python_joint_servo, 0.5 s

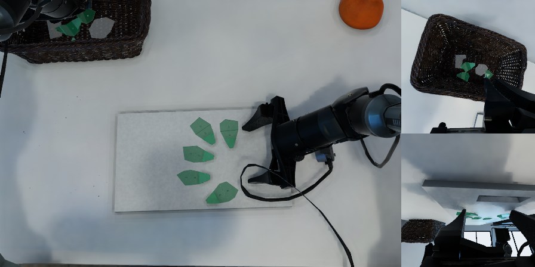R joints 20 114 -45 76 41 37, 251 -66 26, -6 65 -75, -100 -9 0, 95. L joints -7 113 -88 3 45 -29, 482 261 139, 41 -2 -91, 34 -92 18, 13. Camera 4 -4 851, 32 4 -95, 3 -100 -3
right.servo_j([0.345, 1.986, -0.781, 1.322, 0.712, 0.652])
right.gripper.move(0.095)
left.servo_j([-0.120, 1.971, -1.535, 0.047, 0.777, -0.508])
left.gripper.move(0.013)

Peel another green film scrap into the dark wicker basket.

right.servo_j([0.347, 2.028, -0.759, 1.301, 0.642, 0.678])
left.servo_j([-0.414, 1.836, -1.362, 0.169, 0.915, -0.640])
left.gripper.move(0.053)
